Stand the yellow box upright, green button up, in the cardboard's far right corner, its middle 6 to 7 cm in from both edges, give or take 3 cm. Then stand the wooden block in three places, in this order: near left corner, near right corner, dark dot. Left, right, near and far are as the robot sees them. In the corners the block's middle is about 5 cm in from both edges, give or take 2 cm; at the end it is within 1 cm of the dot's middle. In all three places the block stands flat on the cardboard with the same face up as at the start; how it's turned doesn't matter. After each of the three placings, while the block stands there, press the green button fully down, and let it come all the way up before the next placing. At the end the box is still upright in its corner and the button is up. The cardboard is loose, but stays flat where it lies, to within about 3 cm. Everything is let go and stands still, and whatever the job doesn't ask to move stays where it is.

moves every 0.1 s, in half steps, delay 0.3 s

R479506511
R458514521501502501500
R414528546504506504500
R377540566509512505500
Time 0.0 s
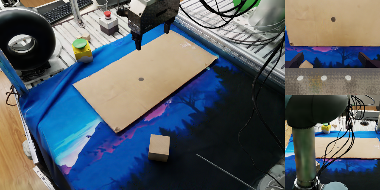C553 R509597376501600500426501433111

R342550583513520509500
R317558595517526511500
R303564601522530515500
R296566606523534516500
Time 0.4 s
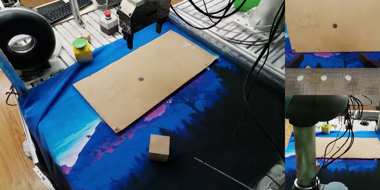C553 R498601382500600502424501436111

R293570609525536517500
R292572610525538517500
R302574605523536516500
R314576601522532515500
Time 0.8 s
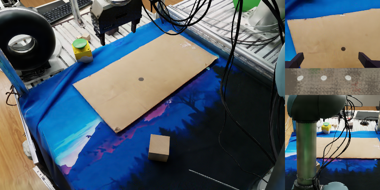C553 R475608394495599512416502446111

R341576587517526511500
R364574576514520508500
R399568559510514507500
R428560545507510504500
